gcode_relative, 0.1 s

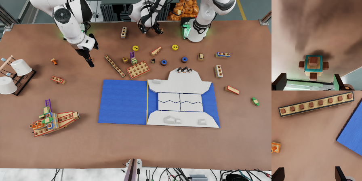R 350 -292 174, 0 -1 -100, 87 49 0, 89. L -50 226 42, -20 69 -69, -96 -28 0, 84. Camera 826 30 936, -33 -2 -94, 0 100 -2

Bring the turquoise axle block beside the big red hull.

T1 G91 G1 X0.0 Y0.0 Z0.0 A0.0 B0.0 C0.0 S89.3
T2 G91 G1 X-0.5 Y2.1 Z-2.0 A0.0 B0.0 C0.0 S84.1
